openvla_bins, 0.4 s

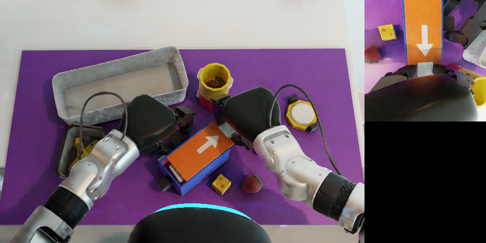R 84 12 844, -31 34 89, -60 -79 10, 26, tips -30 67 135, -29 100 127, -56 41 57. L -9 32 854, 42 32 85, 65 -76 -3, 28, tips 2 66 131, 5 101 135, 44 42 57. Camera 855, -1 -37 -93

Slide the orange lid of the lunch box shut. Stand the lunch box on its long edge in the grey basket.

128 128 128 128 128 127 0 128 128 128 128 128 128 128 128 128 128 128 128 128 128 128 0 128 128 128 128 128 128 128 128 128
